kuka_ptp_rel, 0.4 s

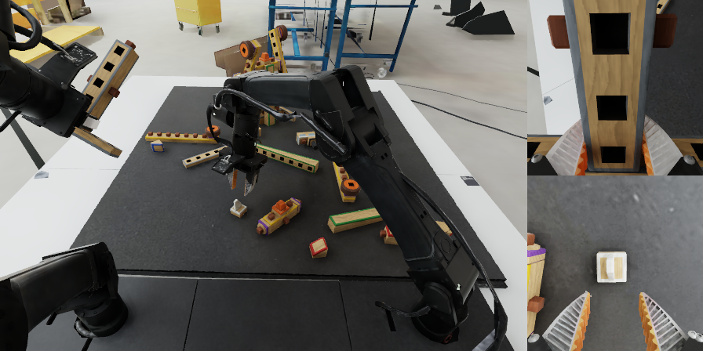R joints 49 143 127 -78 -12 -104, 313 70 78, -19 11 -98, 54 84 -1, 38. L joints 20 44 65 -65 12 42, 209 318 322, 72 3 -70, -32 -88 -36, 31. Camera -218 11 557, 77 0 -64, 1 -100 1

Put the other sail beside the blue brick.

R: PTP_REL {A1 0.04, A2 0.58, A3 0.99, A4 -0.88, A5 -0.02, A6 -0.06}
R: GRIP(38.1)
L: GRIP(19.5)
